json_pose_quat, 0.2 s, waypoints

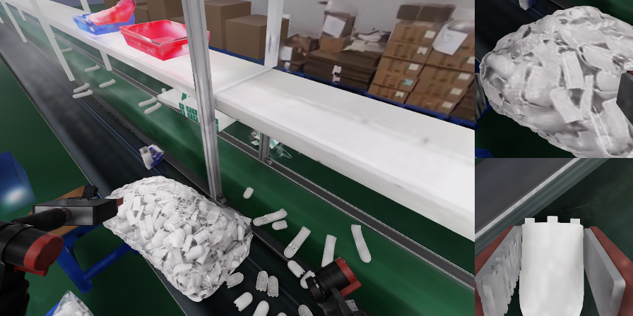R 308 -306 16, 5 -47 -88, -99 -12 1, 32. L 512 382 311, 76 0 -65, -1 -100 -1, 70. Base. Camera 104 -2 828, 75 1 -66, 0 -100 -1
{"right": {"position": [0.308, -0.306, 0.016], "rotation": [0.165, 0.726, -0.643, 0.179], "gripper": 0.032}, "left": {"position": [0.512, 0.382, 0.311], "rotation": [0.001, -0.908, 0.007, -0.418], "gripper": 0.070}, "base": [0.000, 0.000, 0.000]}

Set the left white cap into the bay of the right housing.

{"right": {"position": [0.308, -0.306, 0.017], "rotation": [0.165, 0.727, -0.642, 0.179], "gripper": 0.026}, "left": {"rotation": [-0.001, -0.909, 0.008, -0.418]}}
